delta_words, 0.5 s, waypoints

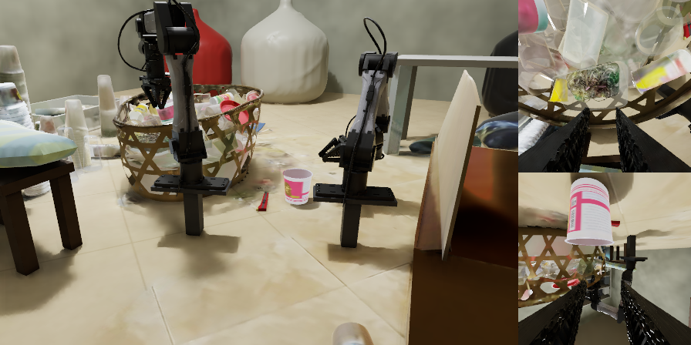R 219 378 1163, -93 37 -6, 6 -1 -100, 49. L -331 221 1216, -2 100 4, 74 4 -67, 37. Camera 548, 0 35 94, 100 -1 0

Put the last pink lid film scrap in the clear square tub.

R close 1 L up 2 away 6 tipaway 1 ccw 1 open 1
